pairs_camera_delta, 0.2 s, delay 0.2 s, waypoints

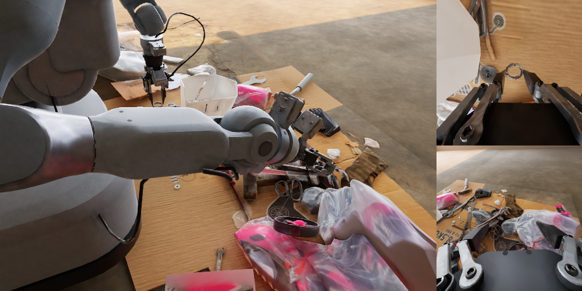R 219 26 810, 59 15 79, 67 46 -58, 101. L -220 -156 1298, -2 81 59, -90 24 -36, 38. Camera 718, 1 -81 -59

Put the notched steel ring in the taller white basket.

L: position x=+27 y=-64 z=-49 rotation rx=-3.1 ry=+3.9 rz=+1.5 grip=-38
